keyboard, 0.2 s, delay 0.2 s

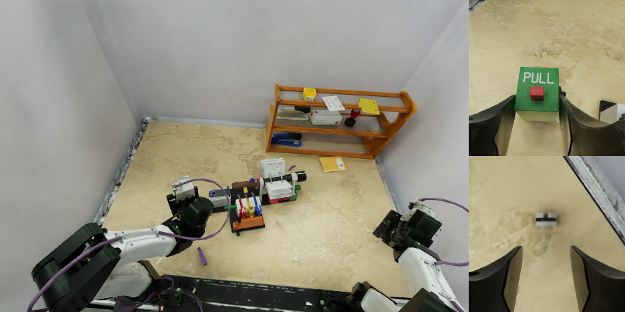R 535 761 262, 47 71 53, 76 0 -66, 55. L -174 733 384, -40 27 88, 91 3 40, 48. Camera 819, 1 79 62, 100 -2 0

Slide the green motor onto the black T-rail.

L> r3 x14
